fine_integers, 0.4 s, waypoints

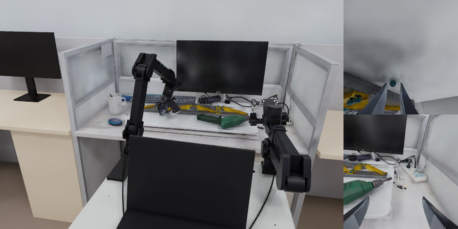R 243 -293 111, 99 2 -11, 3 -99 11, 88. L 377 264 20, 17 30 -94, -87 49 0, 21. Camera -964 -97 593, 90 20 -39, 22 -98 1
24291,-29317,11103,22925,1433,20509,8780,37667,26432,1954,-14292,24402,2535,2080

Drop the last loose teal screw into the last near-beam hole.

24292,-29323,11121,22919,1429,20513,8780,37898,26405,1300,-14340,24368,2546,2174
